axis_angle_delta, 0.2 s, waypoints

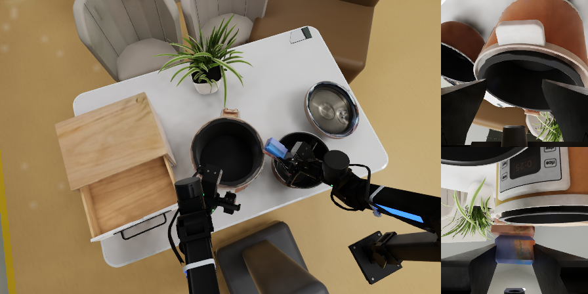R 392 -115 267, 78 48 -41, -53 85 0, 35. L 353 122 294, 27 -47 -84, 62 76 -22, 63. Camera 271 151 1064, 26 -11 -96, -39 -92 0

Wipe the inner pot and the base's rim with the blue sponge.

right position: -2.2 -10.3 -5.5; rotation: -0.29 0.68 -0.67 16.8; gripper: 0.0
left position: -4.1 -5.0 -2.3; rotation: -0.01 -0.49 -0.87 40.4; gripper: 5.9
